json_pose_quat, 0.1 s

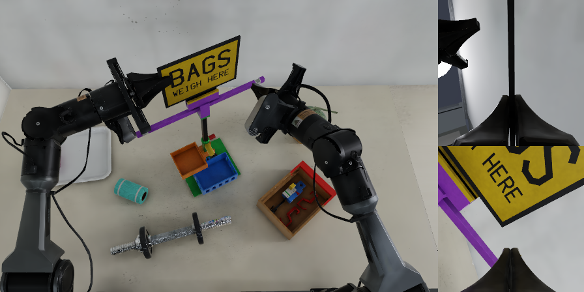R 403 -98 467, 80 49 -35, 56 -39 73, 0. L 384 89 527, 45 -89 -3, 89 45 1, 4. Camera -2 -7 1046, 43 -1 -90, -2 -100 0
{"right": {"position": [0.403, -0.098, 0.467], "rotation": [0.099, 0.617, 0.544, 0.560], "gripper": 0.000}, "left": {"position": [0.384, 0.089, 0.527], "rotation": [0.596, 0.378, 0.608, -0.363], "gripper": 0.004}}

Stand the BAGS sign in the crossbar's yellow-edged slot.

{"right": {"position": [0.399, -0.096, 0.478], "rotation": [0.097, 0.611, 0.534, 0.576]}, "left": {"position": [0.385, 0.090, 0.524], "rotation": [0.599, 0.371, 0.606, -0.370], "gripper": 0.000}}
